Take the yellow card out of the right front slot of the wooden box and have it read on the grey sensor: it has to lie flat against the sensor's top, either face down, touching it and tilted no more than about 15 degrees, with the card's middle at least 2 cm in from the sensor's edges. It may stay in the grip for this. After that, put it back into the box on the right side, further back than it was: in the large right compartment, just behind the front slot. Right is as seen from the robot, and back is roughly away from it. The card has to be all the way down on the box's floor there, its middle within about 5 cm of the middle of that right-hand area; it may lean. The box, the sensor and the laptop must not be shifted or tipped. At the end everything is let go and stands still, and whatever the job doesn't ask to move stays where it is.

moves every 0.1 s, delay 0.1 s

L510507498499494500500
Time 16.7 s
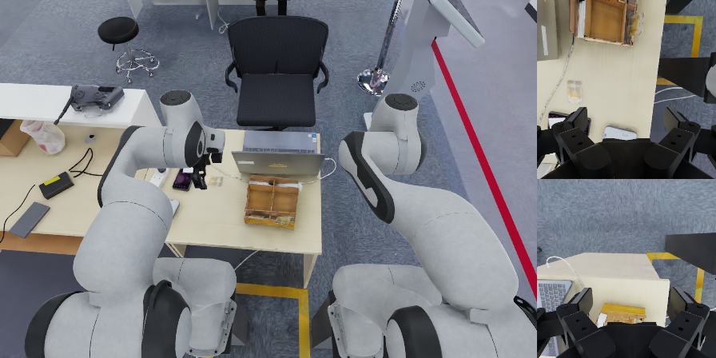C557 R573701379502600504496504400085e568619257 L447701382501600501498501400085e444619262

L519514496499487500500
L527520494499484500500
L528520495499484499500
L527519494499484499500
L527519495498483499500
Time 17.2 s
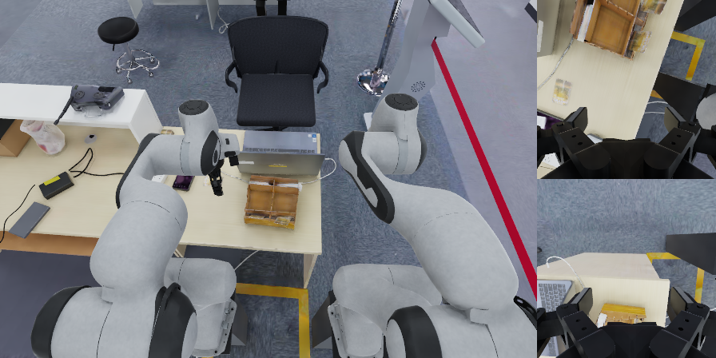C557 R573701379502600504496504400085e568619257 L458709379501600500523499403085e446619263

L528520494498483500500
L528520495499483500500
L528519495499483499500
L527519494499483499500
L527519495498483499500
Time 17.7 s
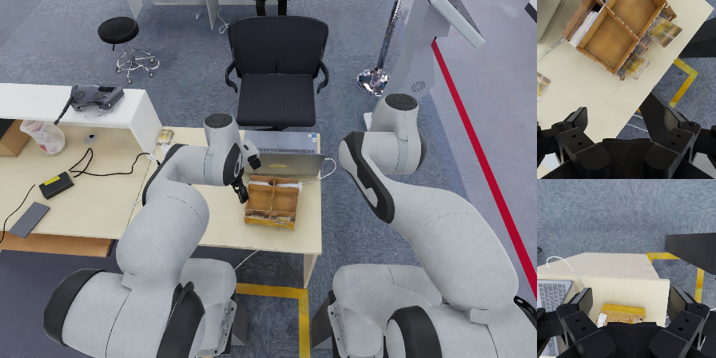C557 R573701379502600504496504400085e568619257 L472719376503600497553496416085e449617266

L529520495499484500500
L528520495499484499500
L528520494499483499500
L528520494498483499500
L528520494498483500500
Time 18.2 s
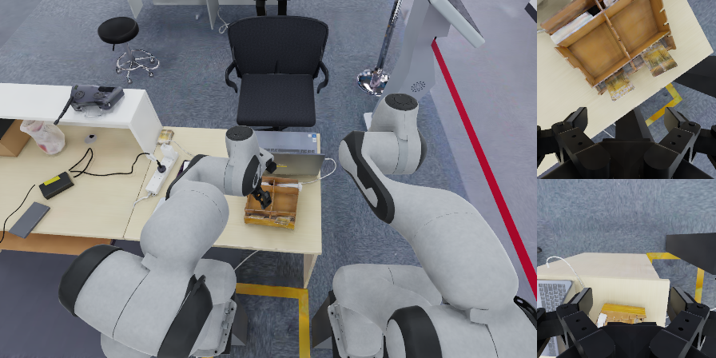C557 R573701379502600504496504400085e568619257 L488730373506600496579493440085e453615273

L528519495499483500500
L526518495499485499500
L517511497499491499500
L513510498499492499500
L514508498499491500500
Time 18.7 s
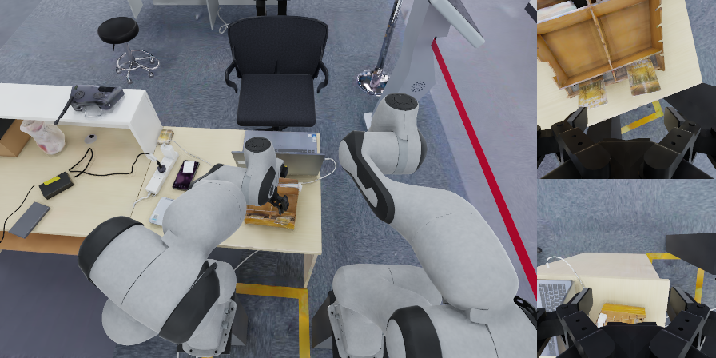C557 R573701379502600504496504400085e568619257 L498737371507600495591491459085e455613280

L516511497499492500500
L513509498500493500500
L506504500500496500500
L505504499500497500500
L506504499499496499500
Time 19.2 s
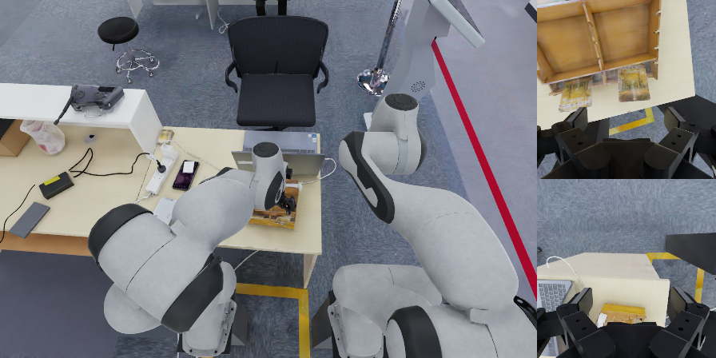C557 R573701379502600504496504400085e568619257 L503741370508600495595491470085e457613284

L507505499499496499500
L507505499499497500500
L507504500500497500500
L506504499500496500500
L503503500
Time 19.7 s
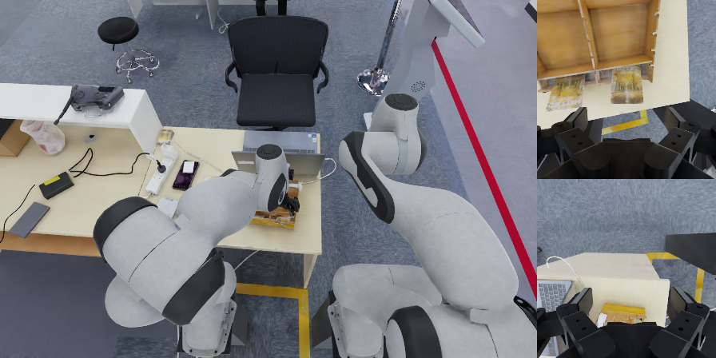C557 R573701379502600504496504400085e568619257 L507743370509599495597490477085e457612287

L501502500
hold
hold
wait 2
L502513500500500500481
L502525500500501500481
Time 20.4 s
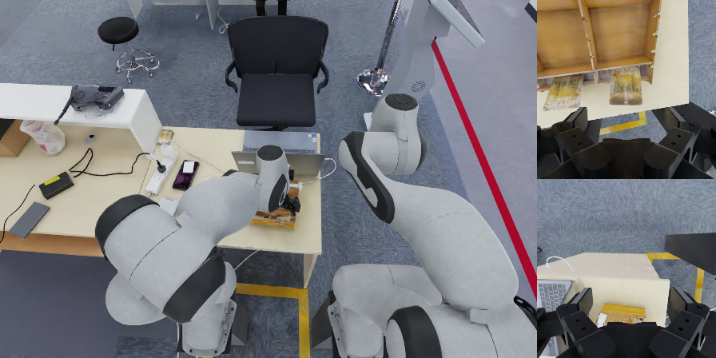C557 R573701379502600504496504400085e568619257 L507744369509599495597490478083e458612289

L501522500500501500484
L500517502501500501493
L501513501
L502518499
L500512500
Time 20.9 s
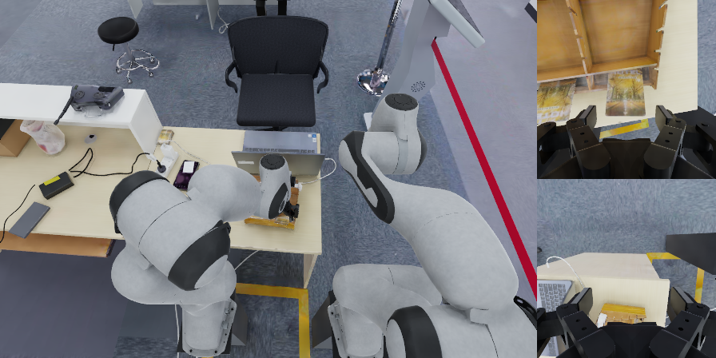C557 R573701379502600504496504400085e568619257 L508754369508600496597491477066e459612300

L499507501
L501506499
L501509500
L500509501
L500506501
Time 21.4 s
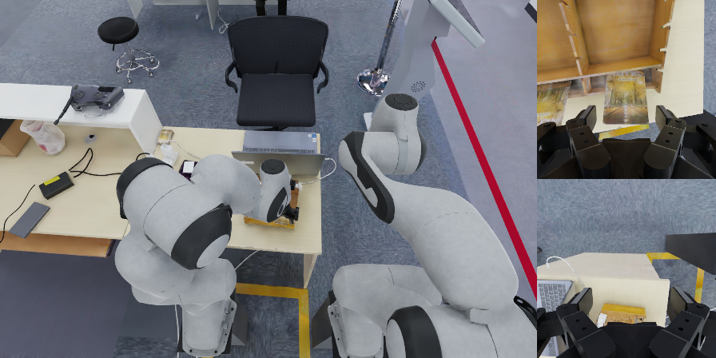C557 R573701379502600504496504400085e568619257 L508759369508600496597491477066e459613308

L501505500
L500506500
L500506500
L499502500500500500460
L499499499500500500460
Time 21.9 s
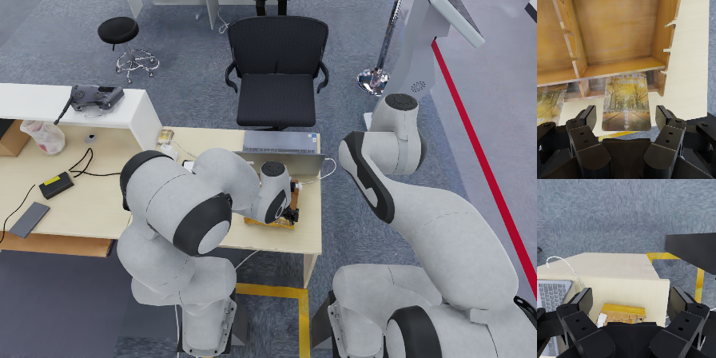C557 R573701379502600504496504400085e568619257 L509762369508600496597491477065e459613312

L499499499500500500460
L499500498500500501460
L500500499500500501460
L499500499500500501460
L499500499500501500460
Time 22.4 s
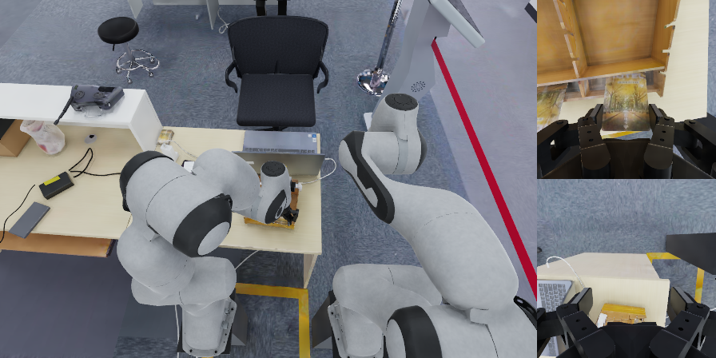C557 R573701379502600504496504400085e568619257 L509761369508600496597491478050e459613311

hold
hold
hold
hold
L498492495
L497485491
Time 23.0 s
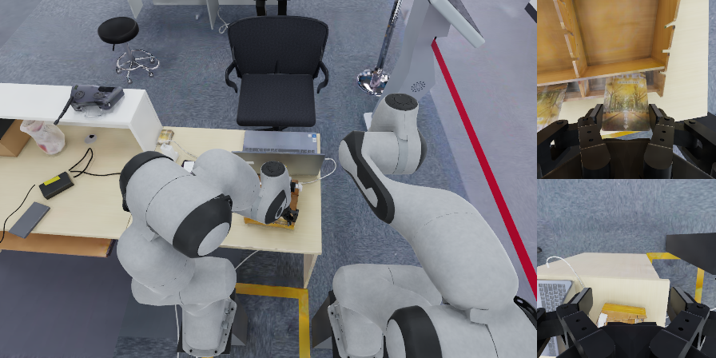C557 R573701379502600504496504400085e568619257 L508761368508600495597491477050e459613307

L497475491
L498471495
L497471499
L496471501
L497472502
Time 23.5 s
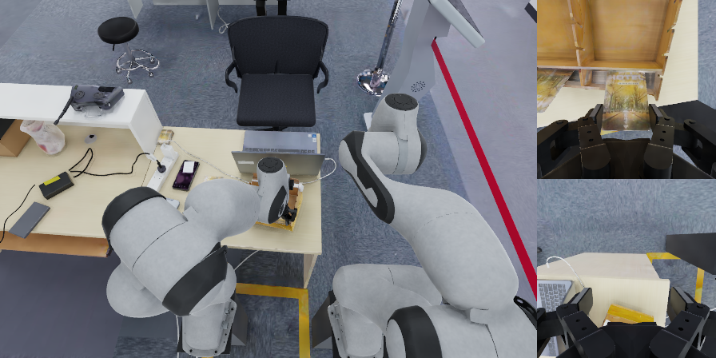C557 R573701379502600504496504400085e568619257 L506749365508600496597491477050e458612289

L497473500
L498486499
L500496501
L502502501
L501501502
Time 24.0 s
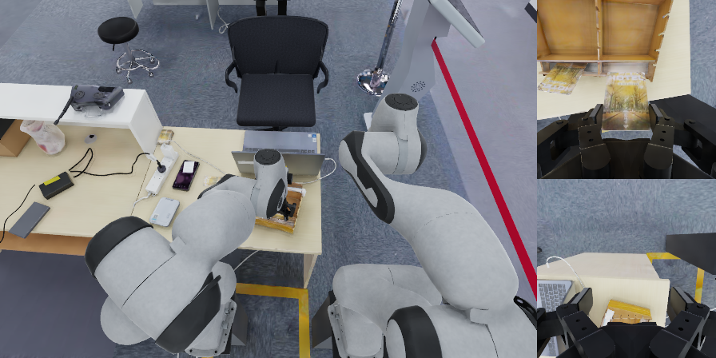C557 R573701379502600504496504400085e568619257 L505741365508600496597491477050e456614278

L501499502
L501499502
hold
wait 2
L489496506500504501490
L479491511501508502490
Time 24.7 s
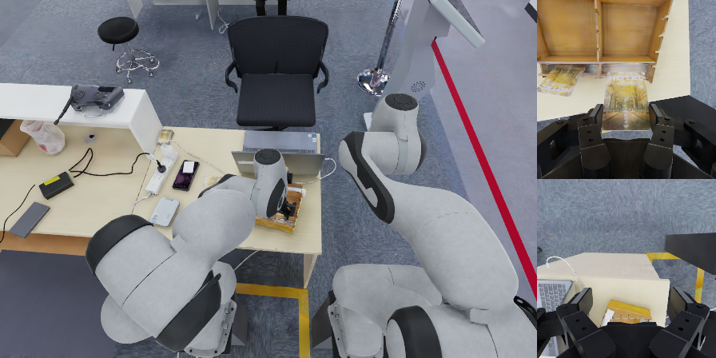C557 R573701379502600504496504400085e568619257 L504741365508600496597491475050e456614279

L469487516501510502490
L469487514501511502490
L469490513501512503490
L468491513501512503490
L468492513501512502490
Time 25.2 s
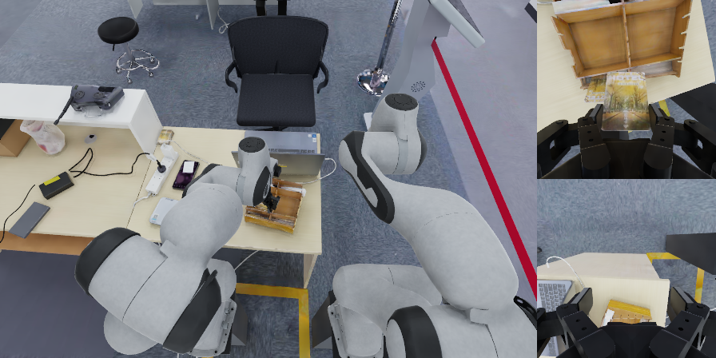C557 R573701379502600504496504400085e568619257 L488735373503600497589496454050e455614276

L466493512501512502490
L466496511501512503490
L466497510501512503490
L467499510501511498490
L466500510502511494490
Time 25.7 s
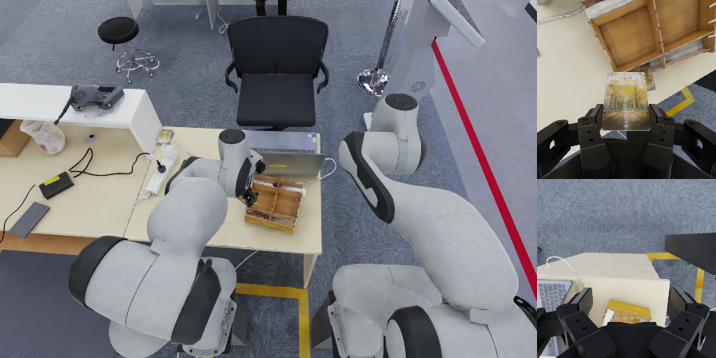C557 R573701379502600504496504400085e568619257 L472733379500600499578499437050e454614276

L465503509502511493490
L467504508502511493490
L468505508502511493490
L467507508502511493490
L468509506502510493490
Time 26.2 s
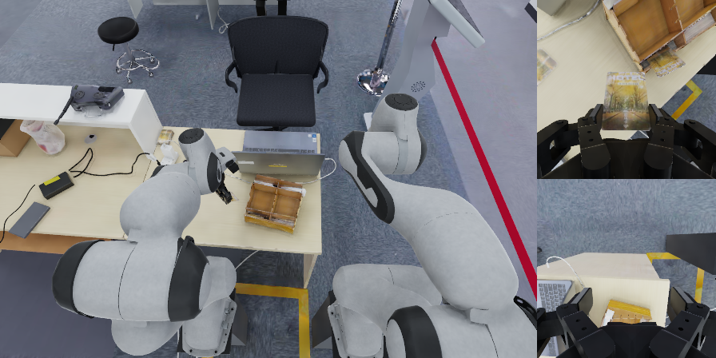C557 R573701379502600504496504400085e568619257 L452735383513599501561493421050e449613281

L469510506502510493490
L469510506502511493490
L468511506502511493490
L468511506502510493490
L468511505501510493490
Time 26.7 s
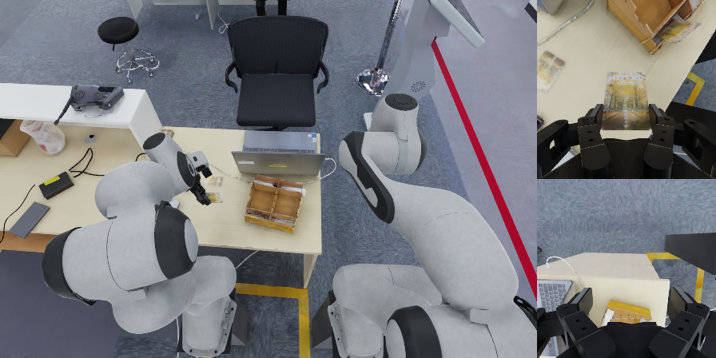C557 R573701379502600504496504400085e568619257 L437740385524597502545491411050e444611290

L469511505501510493490
L469511506502510493490
L469511506502511493490
L469511505501511493490
L468510506501510493490
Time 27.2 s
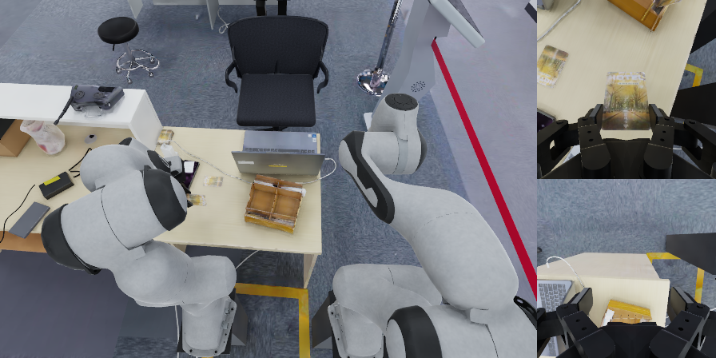C557 R573701379502600504496504400085e568619257 L420746387535594499525490404050e437612305

L468511506502510493490
L468511505502510493490
L468511506502510493490
L468510506501511493490
L468510506501511493490
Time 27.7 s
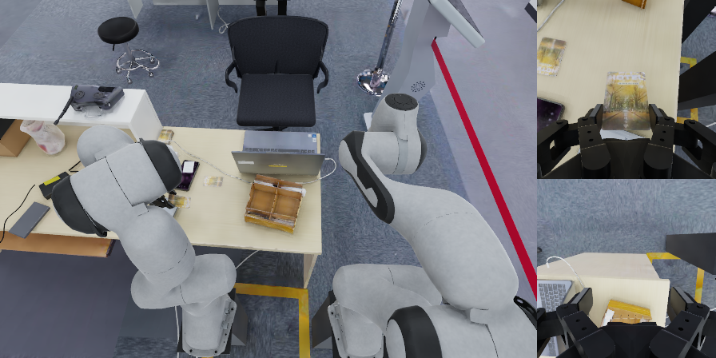C557 R573701379502600504496504400085e568619257 L403752389546589495505492400050e431616324

L468510506502510493490
L468510506502510493490
L468512505501511493490
L469513506501512493490
L476518505501509494490
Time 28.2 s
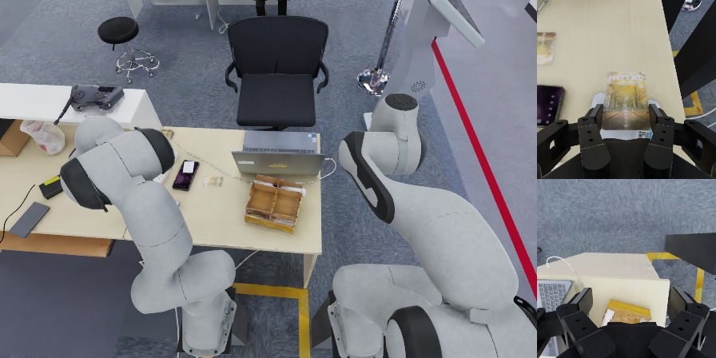C557 R573701379502600504496504400085e568619257 L386758391555583488483496401050e422626340

L484519502501506496490
L490517502501504498490
L496513502501503499490
L499511502
L501511500500501499490
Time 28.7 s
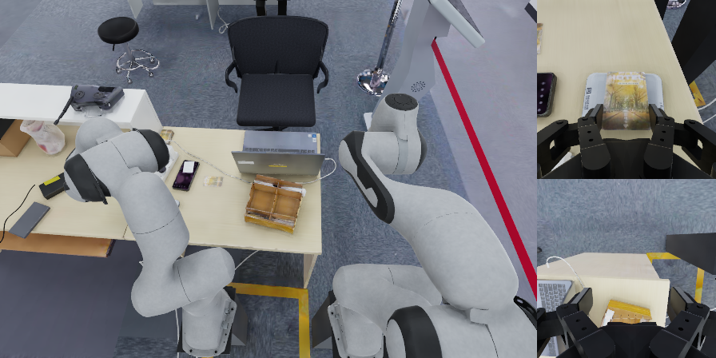C557 R573701379502600504496504400085e568619257 L379767392558580484474499403050e415636349

L499510500
L499507501
L499505501
L500506500
L500508500
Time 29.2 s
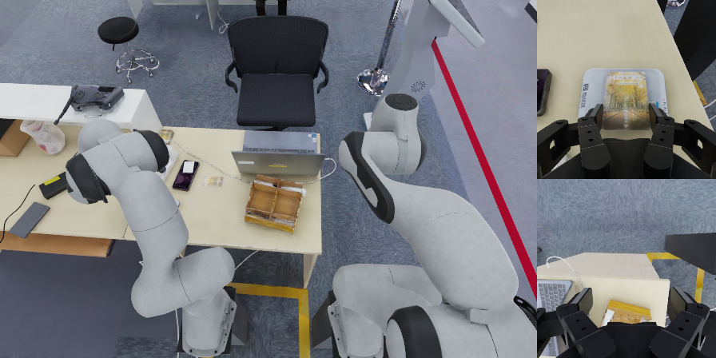C557 R573701379502600504496504400085e568619257 L380771392558580483473500404050e414638351

L500507500
L500504501
L500504501
L500504501
L500504501
L500504501
L500503500
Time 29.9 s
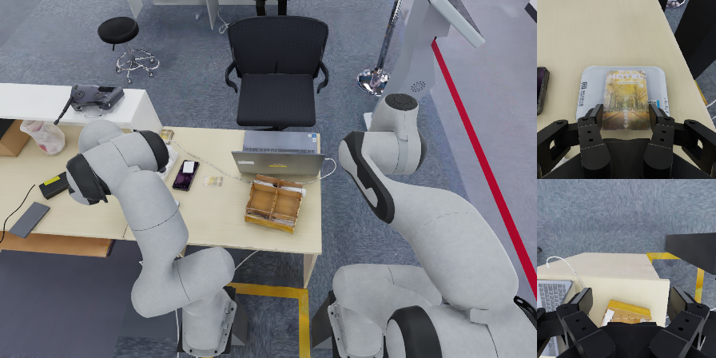C557 R573701379502600504496504400085e568619257 L380772392558580483473500404050e413639351

hold
hold
hold
L501488500502503501490
L502476500503505501490
L511467499504507502490
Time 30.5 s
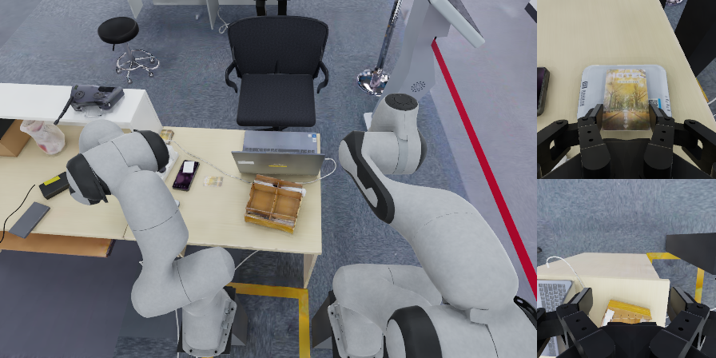C557 R573701379502600504496504400085e568619257 L380771393557581484471501404050e415638350

L517466497505508503490
L526476496506509504490
L530481496506510504490
L532485496506510503490
L531485497506509503490
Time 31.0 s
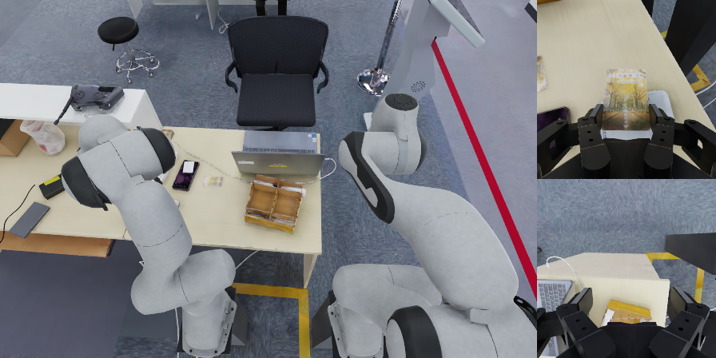C557 R573701379502600504496504400085e568619257 L391759393549586484455509411050e424625339

L531485497506509503490
L531485496506510504490
L532485497506510504490
L532486497506509503490
L531486497506509503490
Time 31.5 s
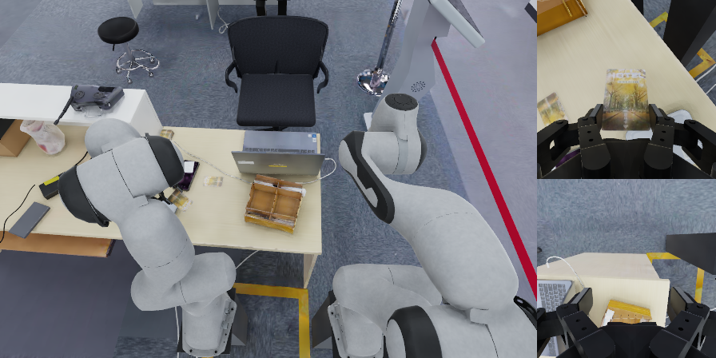C557 R573701379502600504496504400085e568619257 L408752393541590487439516422050e432617326

L530486497506509503490
L531485497506509504490
L531485497506509504490
L531486497506509504490
L532486497505509503490
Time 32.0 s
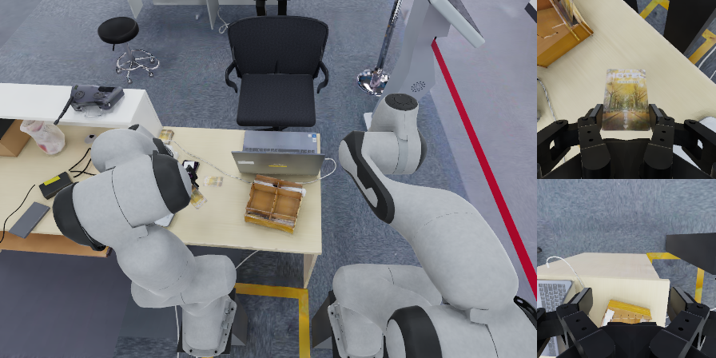C557 R573701379502600504496504400085e568619257 L424745394532594492426520436050e438612312

L531486497505510503490
L531486498506510503490
L531488497507509504490
L532489496506509504490
L532490496506510504490
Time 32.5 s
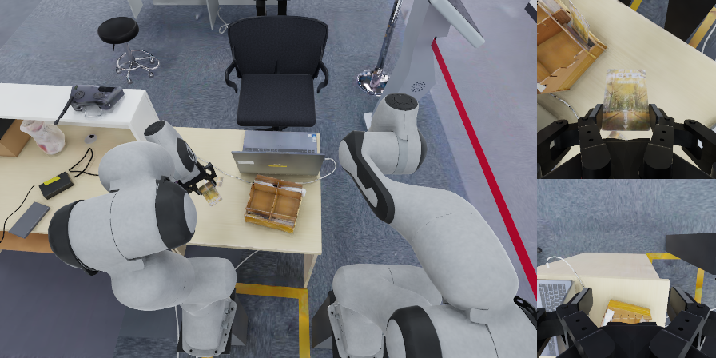C557 R573701379502600504496504400085e568619257 L443738394524597499413521455050e443611298

L532489497506510503490
L532491496507509504490
L533492495507510504490
L533494496506509504490
L532495496505508503490
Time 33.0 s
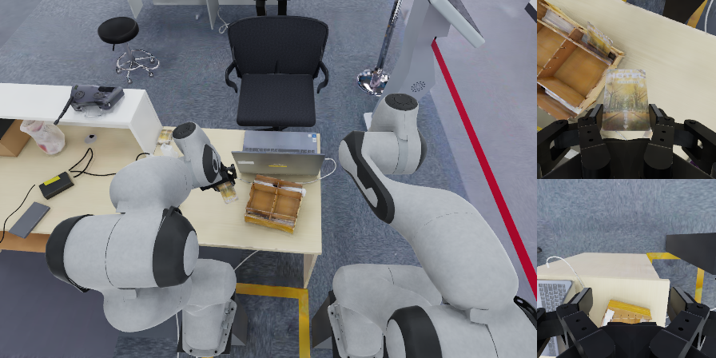C557 R573701379502600504496504400085e568619257 L459734393519598507406520474050e444611289

L532495496505508503490
L533496495505508503490
L533497495505508503490
L532499495506508503490
L532500494506508504490
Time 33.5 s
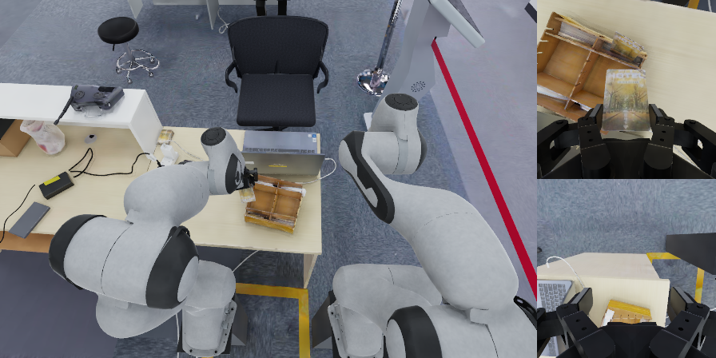C557 R573701379502600504496504400085e568619257 L477733392515598515402516491050e446612286

L532502494505508504490
L533502495505508503490
L532503496505508503490
L532503495506508504490
L532503495506508504490
